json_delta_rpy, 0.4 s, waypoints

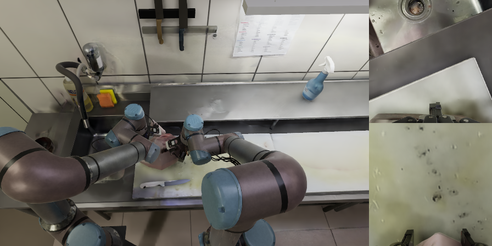R 407 -42 237, 5 16 -99, -96 29 0, 62. L 455 157 237, 0 0 -100, 92 -40 0, 0. Camera -94 -32 1242, 57 -2 -82, -3 -100 0

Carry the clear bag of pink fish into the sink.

{"right": {"position": {"x": -3.6, "y": -6.4, "z": 3.3}, "rotation": {"roll": 0.3, "pitch": 0.0, "yaw": 0.0}}, "left": {"position": {"x": 2.1, "y": 4.8, "z": 0.8}, "rotation": {"roll": -0.1, "pitch": 0.3, "yaw": -0.2}, "grip": 0.01}}
